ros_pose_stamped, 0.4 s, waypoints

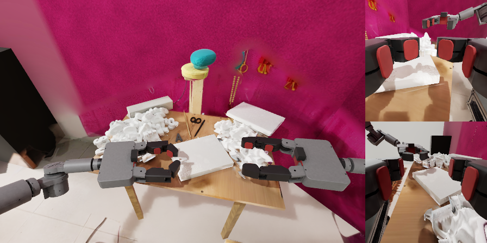R 541 -243 147, 24 96 -13, 97 -24 0, 106. L 559 5 110, 14 -99 -7, -99 -13 -4, 3. Base. Camera 133 -2 668, 76 -1 -65, -1 -100 0
right_pose: {position: {x: 0.5406, y: -0.2430, z: 0.1471}, orientation: {x: -0.591, y: -0.464, z: -0.521, w: 0.405}}
right_gripper: {position: 0.1060}
left_pose: {position: {x: 0.5588, y: 0.0046, z: 0.1096}, orientation: {x: 0.541, y: -0.492, z: 0.524, w: 0.437}}
left_gripper: {position: 0.0028}
base: {forward: 0.0000, left: 0.0000, turn_left: 0.000}

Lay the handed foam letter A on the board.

right_pose: {position: {x: 0.5471, y: -0.2796, z: 0.1486}, orientation: {x: -0.602, y: -0.448, z: -0.531, w: 0.393}}
right_gripper: {position: 0.1057}
left_pose: {position: {x: 0.6135, y: -0.0108, z: 0.0904}, orientation: {x: 0.587, y: -0.464, z: 0.538, w: 0.388}}
left_gripper: {position: 0.0000}
base: {forward: 0.0000, left: 0.0000, turn_left: -0.003}
